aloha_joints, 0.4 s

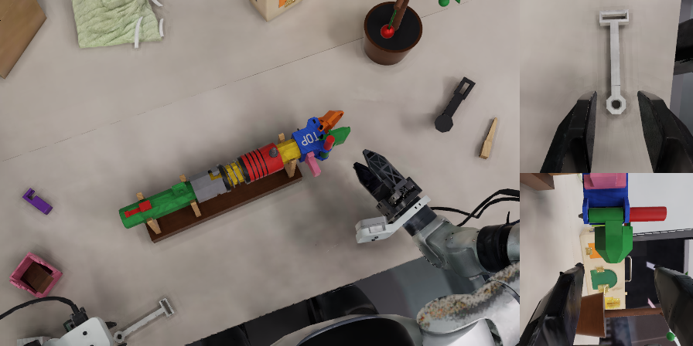R joints -33 -77 94 -20 -9 21 -63, 278 -181 91, 93 36 1, 1 -5 100, 50. L joints -38 98 -102 20 -52 -50 -48, 157 262 35, 15 -62 -77, -98 -21 -3, 28. Camera 66 65 940, 28 -10 -96, -33 -94 0
[-0.665, 1.713, -1.772, 0.346, -0.915, -0.881, -0.838, 0.36, -0.581, -1.342, 1.645, -0.344, -0.153, 0.365, -1.092, 0.63]

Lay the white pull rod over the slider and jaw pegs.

[-0.663, 1.655, -1.777, 0.380, -0.944, -0.857, -0.855, 0.35, -0.581, -1.342, 1.645, -0.344, -0.153, 0.365, -1.092, 0.63]
